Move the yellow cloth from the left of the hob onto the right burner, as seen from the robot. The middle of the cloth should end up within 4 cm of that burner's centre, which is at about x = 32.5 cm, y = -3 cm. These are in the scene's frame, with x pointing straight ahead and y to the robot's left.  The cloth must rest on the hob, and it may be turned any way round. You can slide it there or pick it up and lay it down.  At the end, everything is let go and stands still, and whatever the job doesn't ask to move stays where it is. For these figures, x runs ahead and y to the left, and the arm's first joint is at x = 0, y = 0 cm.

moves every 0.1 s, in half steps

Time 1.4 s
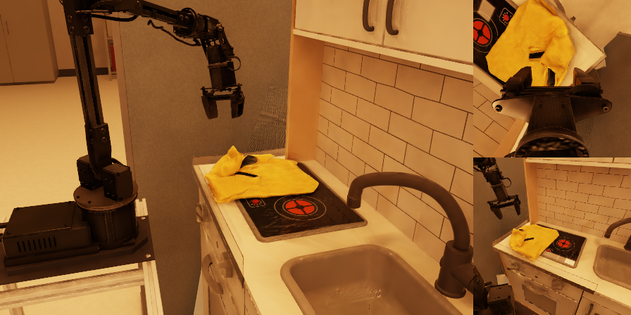C522 R492561448515598487420520557056

R521504489503512503500
R544496478510524504500
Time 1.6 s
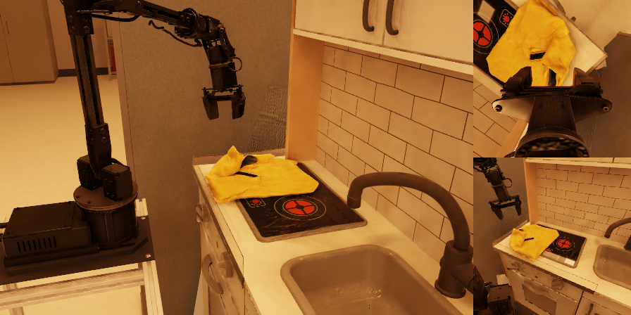C522 R493561447513598487422518560056

R562504467512528505500
R569512462510526504500
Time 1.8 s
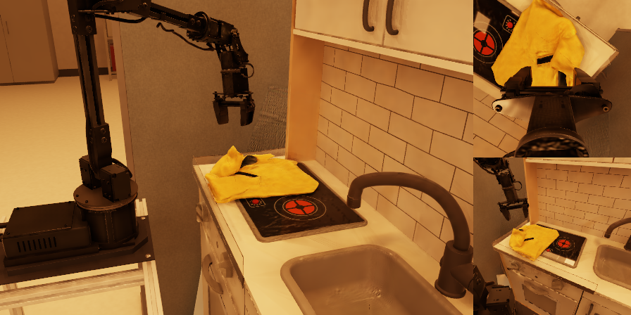C522 R498563443509599488427515567056

R565510466510524501500
R559520470510524501500
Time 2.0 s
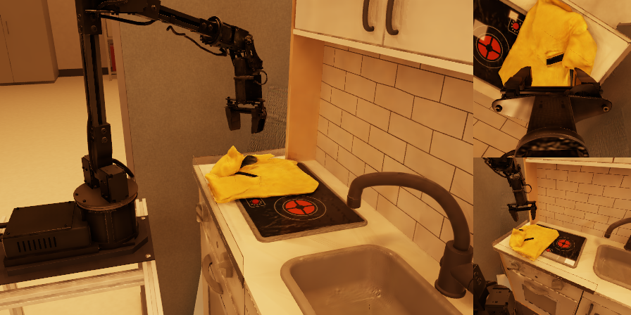C522 R503566440506599489432512572056

R559530472510522501500
R554530473509520502500
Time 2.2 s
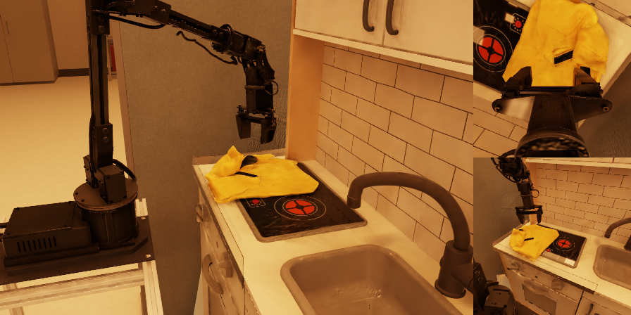C522 R508570438504600491437509577056

R541534478507520501500
R532536485508518499500
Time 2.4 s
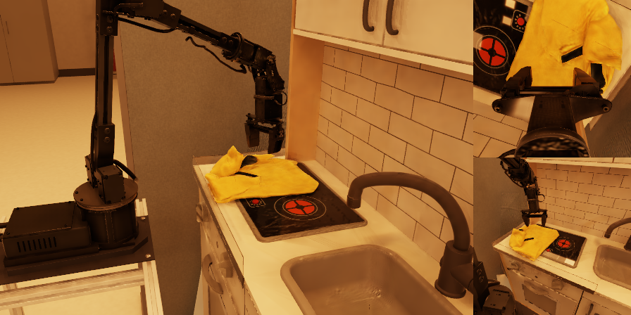C522 R512574436503600493441507580056

R523532489507516501500
R519526490506514500500
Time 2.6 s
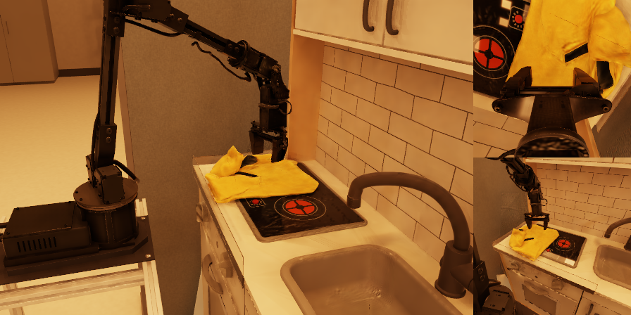C522 R513578436502600495443505582056

R517518493504512498500
R512512495506514500500
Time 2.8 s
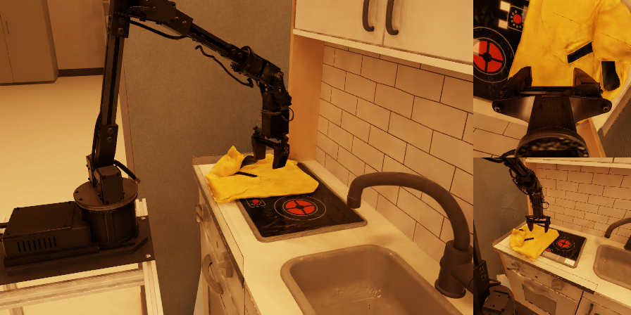C522 R514581435501600495446504584056

R510510498506514500500
R510508498506512500500
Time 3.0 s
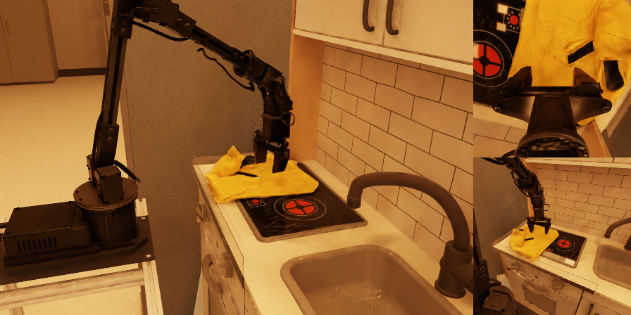C522 R514583435500600496449503586056

R510506498507512498500
R510506498505514497500
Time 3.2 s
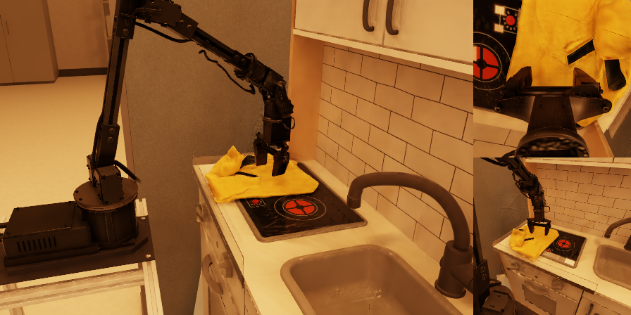C522 R514584435499600497451502587056

R508504499504512498500
R508502499504510498500
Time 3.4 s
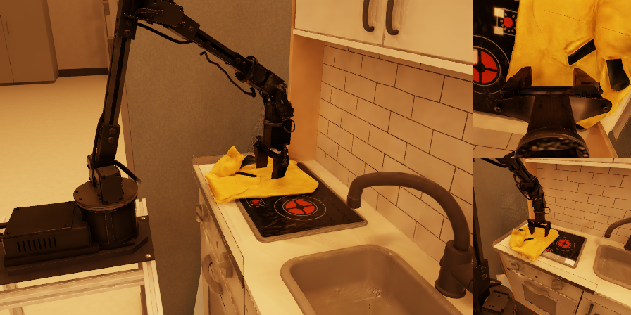C522 R514585435498600498454501589056

R510496498504508498500
R510492498503504497500
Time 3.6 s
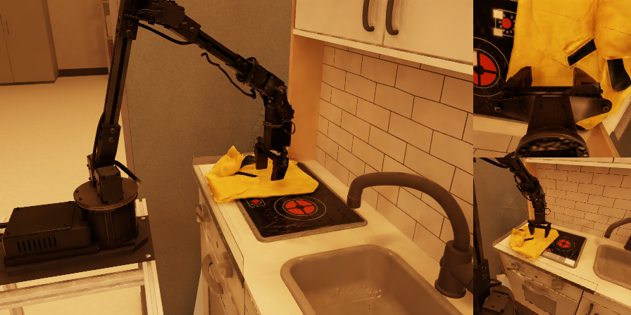C522 R514586435498600498455501589056

R511490499504504496500
R510490501504504496500
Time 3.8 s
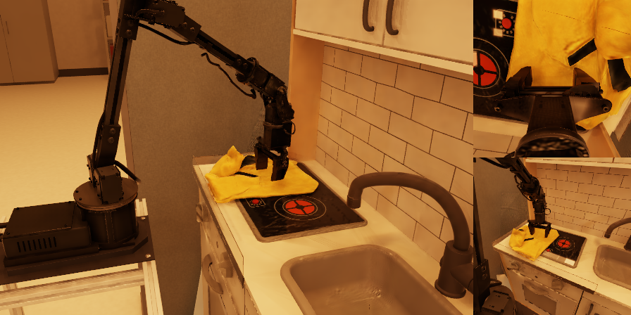C522 R514586435498600498455501589056

R508490499
R508490499
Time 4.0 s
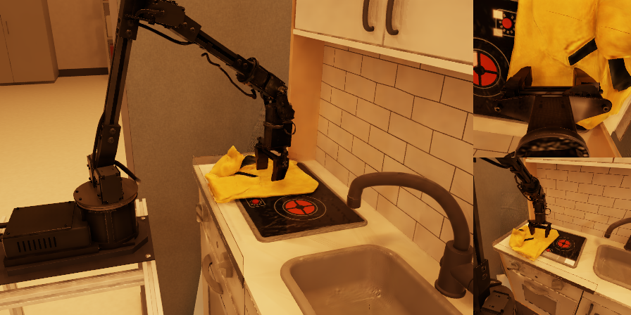C522 R514586435498600498455501589056

R508492499
R504494501
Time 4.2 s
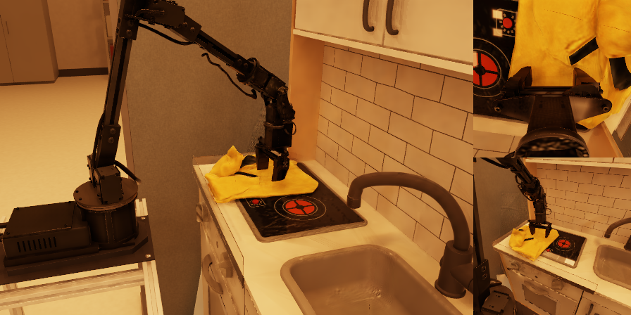C522 R514586434498600498456501590056

R504496501
hold
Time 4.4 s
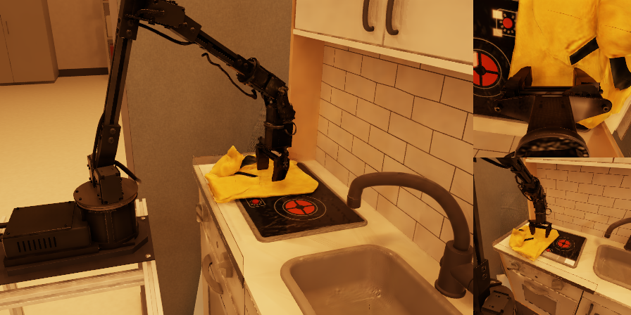C522 R514586434498600498456500590056

hold
hold
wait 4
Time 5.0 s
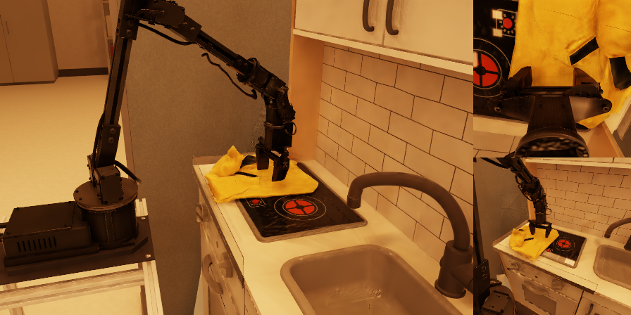C522 R514586434498600498456500590056

R500514500
R500530500
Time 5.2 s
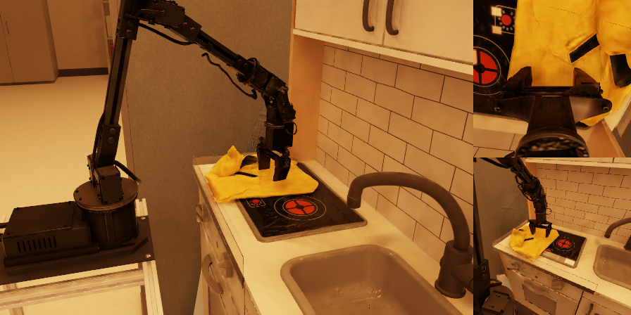C522 R515586435500600500456500590056

R500526497
R497520495
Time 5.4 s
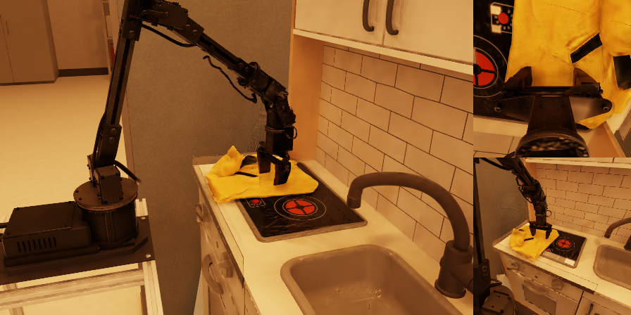C522 R515588435500600500456500590056

R504510480
R514508467
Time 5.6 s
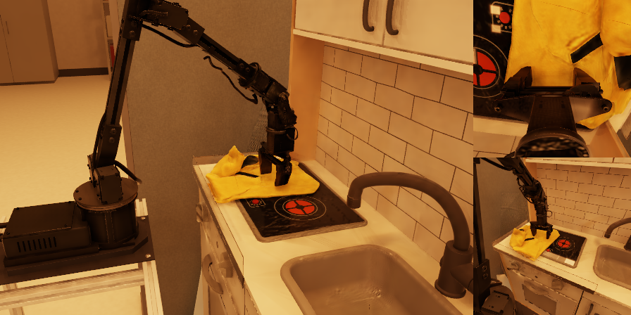C522 R516588434501600500457500590056

R524508446
R531508432
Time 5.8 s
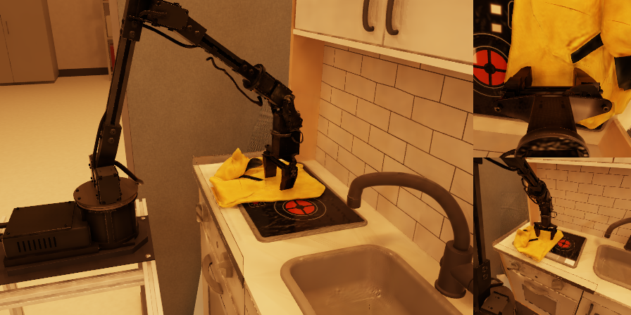C522 R519588429501600501456500590056

R524508446
R524508443
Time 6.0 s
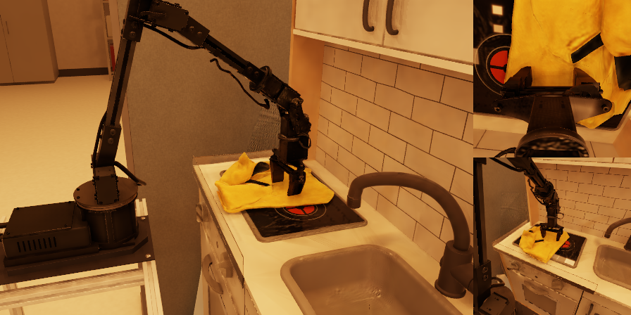C522 R522588424501600501457500590056

R527508436
R521510446
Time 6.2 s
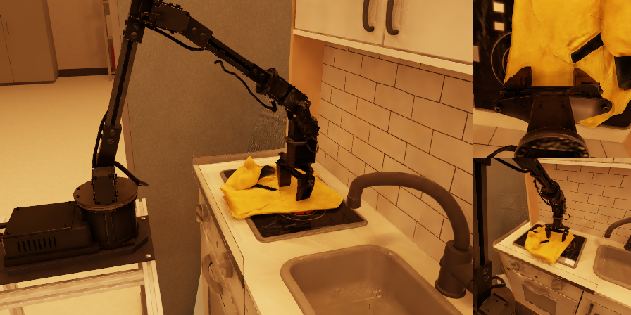C522 R525588419502600501457500590056

R521510446
R522508445
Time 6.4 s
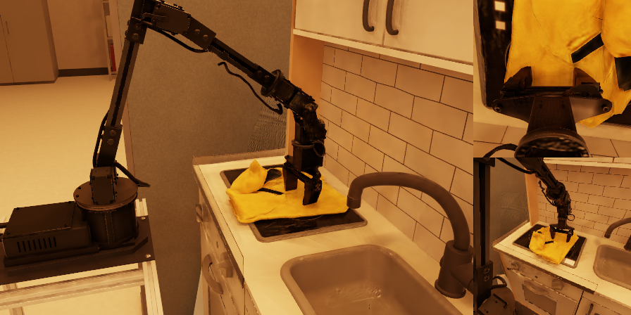C522 R527588415503600501457500590056

R519510445
R506510466498500506500
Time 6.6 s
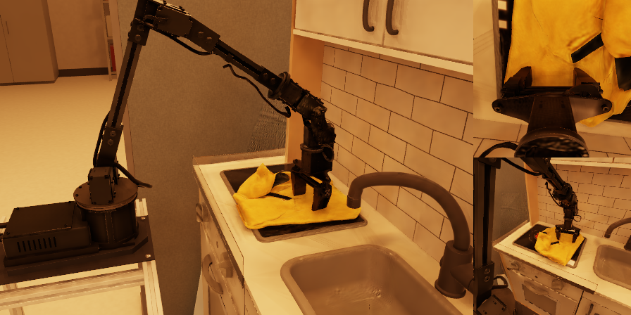C522 R530588410504600501458500591056

R504510471498500506500
R505508470498498506500
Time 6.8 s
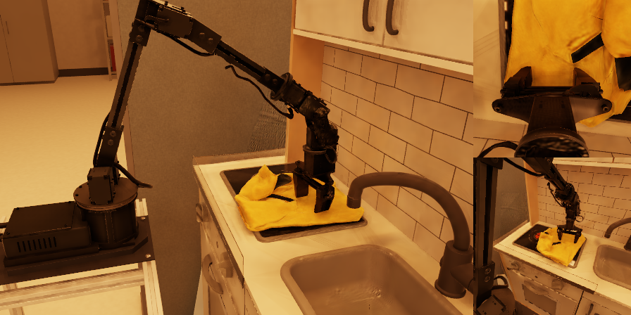C522 R531588409503600501458500591056

R507508468498498506500
R501510477499500507500
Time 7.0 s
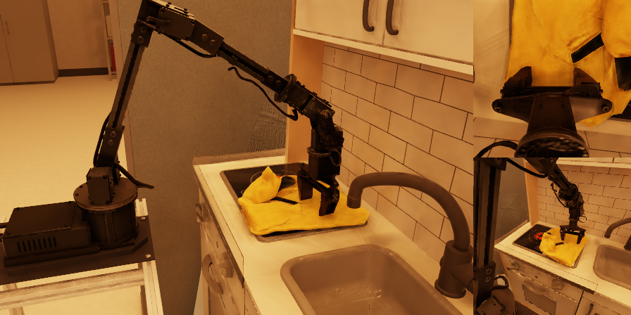C522 R532588406503600501458501591056

R500494484499498507500
R501476487499498504500
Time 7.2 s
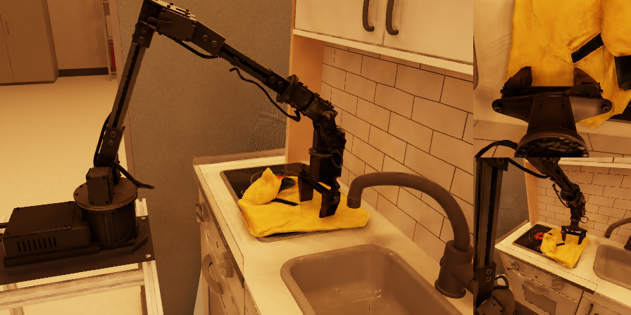C522 R532588405500600501458500591056

R498484493
R498492496
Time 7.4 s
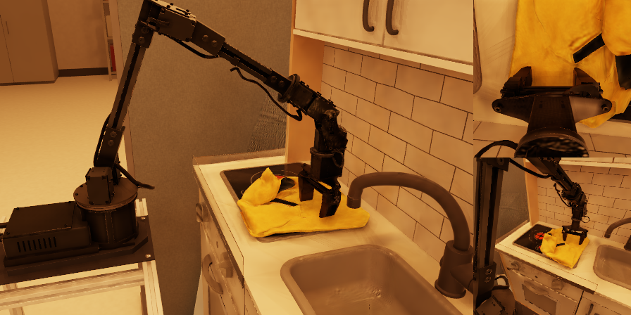C522 R532588404500600500459499591056

hold
hold
hold
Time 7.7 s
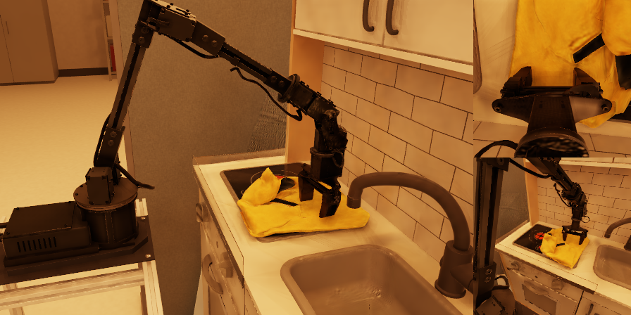C522 R532588404499600500459499591056

hold
hold
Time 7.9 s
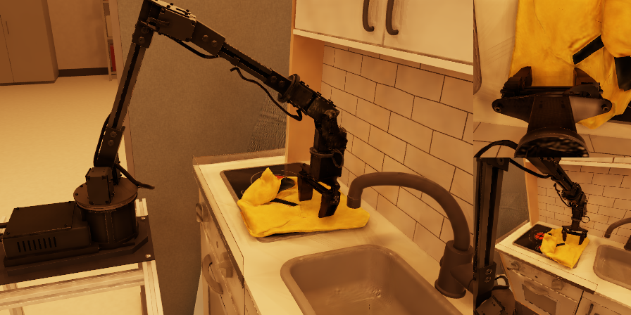C522 R531588404499600500458499591056

hold
hold
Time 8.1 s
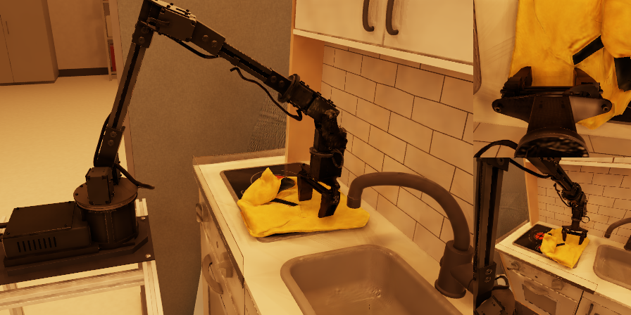C522 R531588404498600500458499591056

hold
R500476500
R500452500
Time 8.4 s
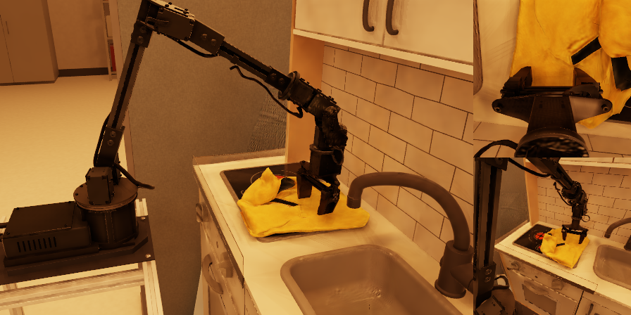C522 R531585404497600500458499591056

R490434496
R475426492
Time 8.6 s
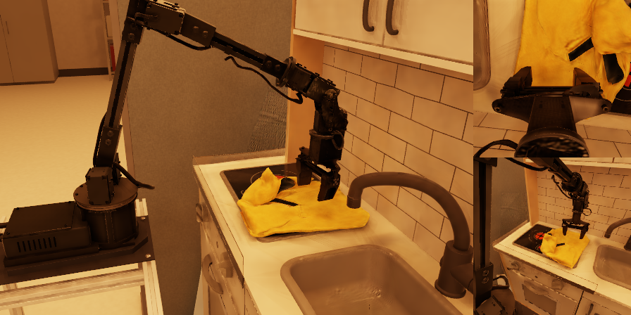C522 R530578404497600500457499590056

R468434491
R467446489
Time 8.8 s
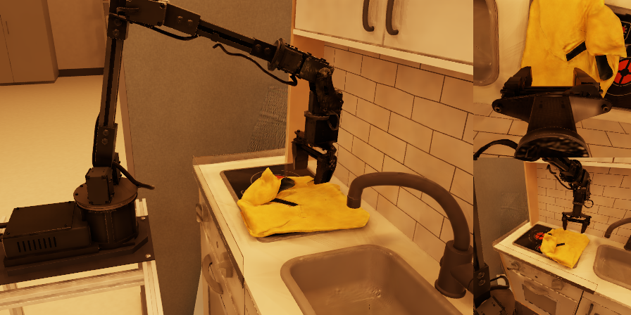C522 R527571403499600500457500590056

R478472494
R490492496
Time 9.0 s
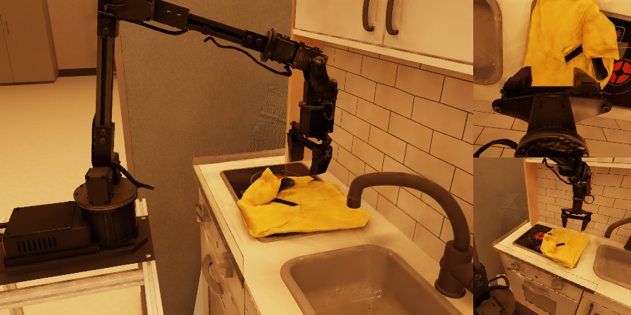C522 R526568402501600500457500590056

R496502499
R496504499
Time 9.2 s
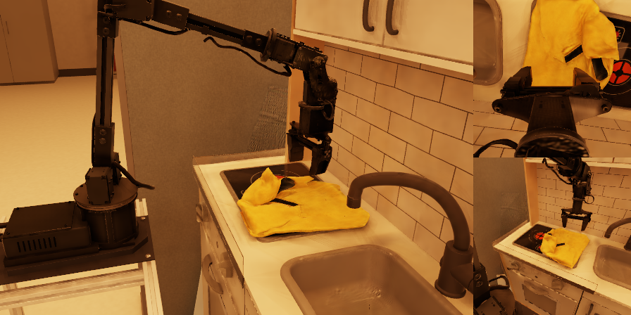C522 R526568402501600500457500590056

R497504500
R497504500
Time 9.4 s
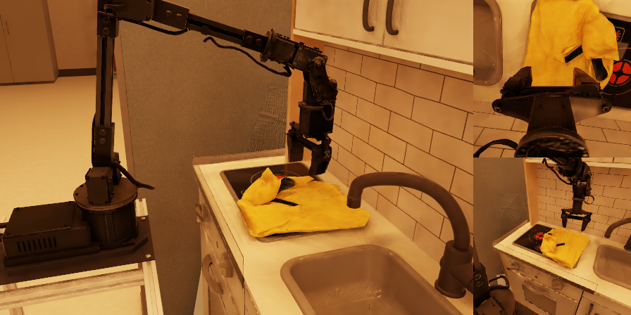C522 R526568402500600500457500590056

R499504499
hold
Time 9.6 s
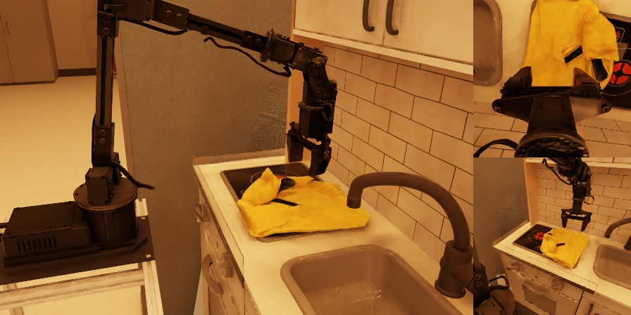C522 R525568402500600500457500590056

hold
hold
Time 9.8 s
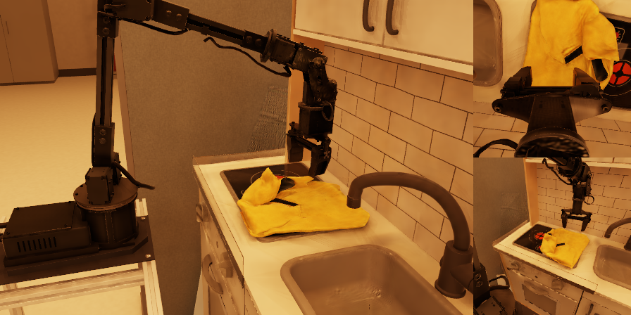C522 R525568402500600500457500590056

hold
hold
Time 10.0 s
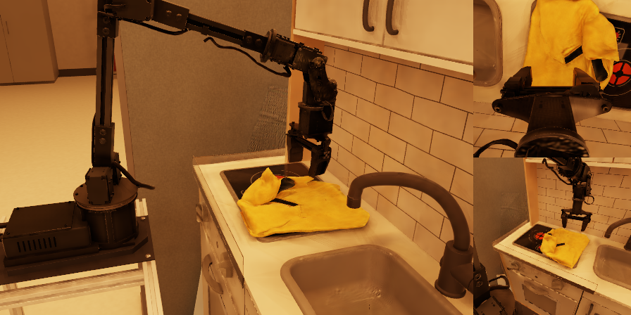C522 R525568402500600500457500590056

hold
hold
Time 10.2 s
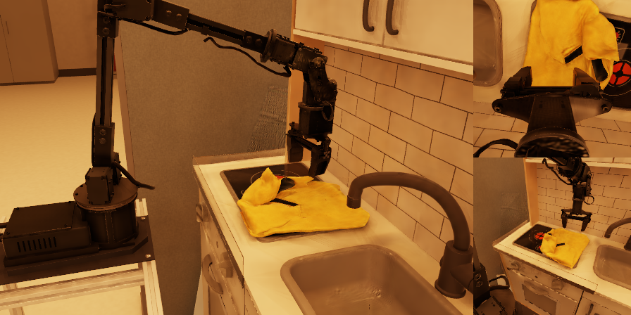C522 R525568402500600500457500590056

done
